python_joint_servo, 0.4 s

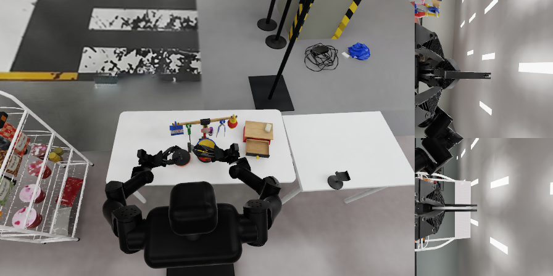R joints -32 -35 67 -73 -78 -40 70, 430 -6 323, 0 87 49, 100 1 -1, 4. L joints -38 36 -82 -62 99 -47 -83, 432 78 284, 1 -87 50, -100 -1 0, 38. Camera -103 -36 1395, 49 -3 -87, -5 -100 1
right.servo_j([-0.558, -0.607, 1.161, -1.274, -1.361, -0.701, 1.222])
right.gripper.move(0.004)
left.servo_j([-0.660, 0.634, -1.424, -1.090, 1.724, -0.822, -1.451])
left.gripper.move(0.038)

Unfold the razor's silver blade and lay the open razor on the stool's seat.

right.servo_j([-0.564, -0.598, 1.157, -1.263, -1.364, -0.702, 1.231])
right.gripper.move(0.000)
left.gripper.move(0.040)
